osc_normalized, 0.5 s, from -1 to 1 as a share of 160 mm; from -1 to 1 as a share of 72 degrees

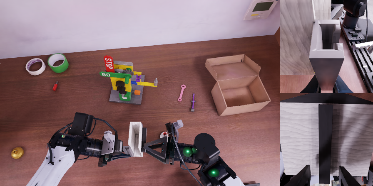R 166 -27 212, 25 96 -11, -7 -10 -99, 34. L 163 44 174, -16 -90 -41, -99 15 6, 13. Camera -1 1 919, 47 -3 -88, -9 -100 -2

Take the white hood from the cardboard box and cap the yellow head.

[0.008, 0.023, 0.001, 0.001, -0.002, 0.000, 0.28, 0.000, 0.000, 0.000, 0.000, 0.000, 0.000, 1.00]
